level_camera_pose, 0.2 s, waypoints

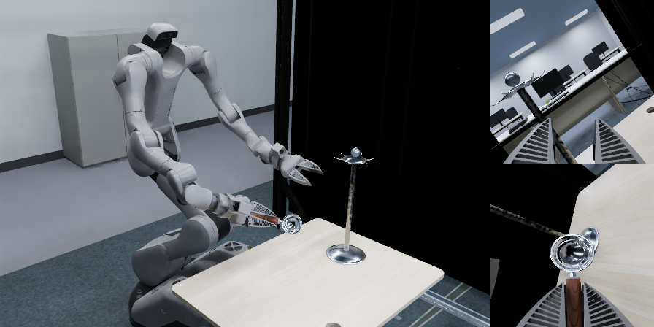R 95 788 1571, 83 44 34, -23 83 -50, 21. L 258 675 1704, 51 0 -86, -72 56 -42, 54. Base. Camera 970, 0 34 94, 100 0 0
R524697643583544534477583450021 L564669676551500414428556458054 B500500500

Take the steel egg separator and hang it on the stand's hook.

R525696644583542535477585452000 L563669677549499413430560460055
